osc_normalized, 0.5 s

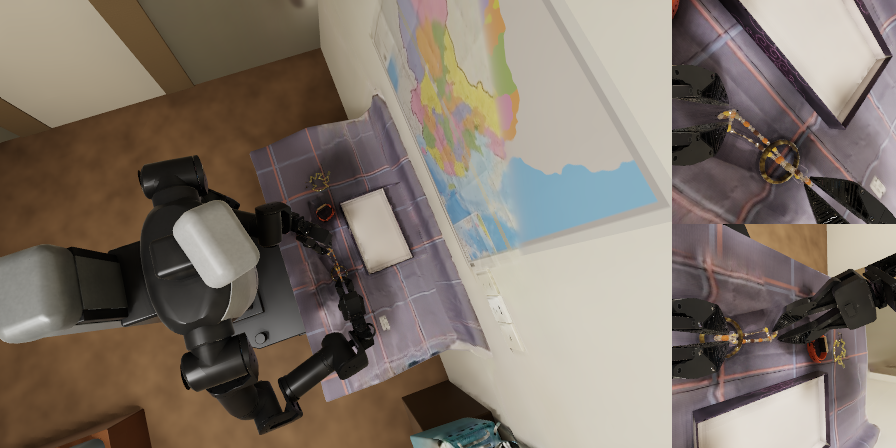R 334 -123 65, 0 76 -65, 100 0 -1, 6. L 323 11 21, 37 -39 -84, -72 -69 0, 18. Camera 294 -182 1309, 7 21 -98, 95 -32 0

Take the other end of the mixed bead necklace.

[0.000, 0.000, 0.000, 0.000, 0.000, 0.000, 1.00, -0.002, -0.004, -0.019, 0.000, -0.001, 0.000, 0.62]
